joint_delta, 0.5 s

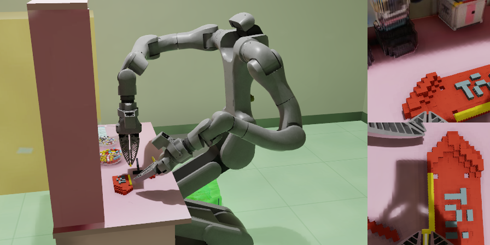R joints 0 -14 -91 -89 48 -72 36, 232 84 76, 4 20 -98, 100 -9 2, 5. L joints 110 22 -11 -142 -13 62 -22, 227 206 54, 72 -31 -62, -40 -92 0, 0. Base. Camera 477 1643 812, -27 -90 -34, -96 29 0

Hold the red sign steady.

R515592455614528545495498 L500501500500498500502500 B500500500
